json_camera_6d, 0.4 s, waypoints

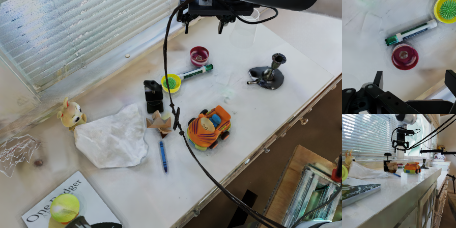R 88 -226 714, -2 45 89, -100 1 -3, 87. Camera 666, 0 -46 -89
{"arm": {"position": [0.088, -0.226, 0.714], "rotation": [0.018, 0.891, -0.453, -1.000, 0.005, -0.030], "gripper": 0.087}}

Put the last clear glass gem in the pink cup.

{"arm": {"position": [0.089, -0.230, 0.717], "rotation": [0.008, 0.889, -0.458, -1.000, 0.008, -0.002], "gripper": 0.087}}
